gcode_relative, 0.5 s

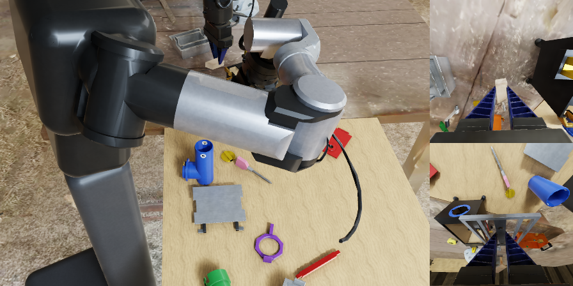R 332 -24 189, 1 35 -94, -100 2 0, 18. L 431 293 85, 6 -1 -100, 6 -100 1, 25. Camera -108 -718 895, 32 61 -73, 89 -46 0

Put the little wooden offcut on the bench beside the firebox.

T1 G91 G1 X0.0 Y0.0 Z0.0 A0.0 B0.0 C0.0 S0.0
T2 G91 G1 X-5.6 Y-6.1 Z-32.1 A0.6 B-0.1 C-1.3 S0.0
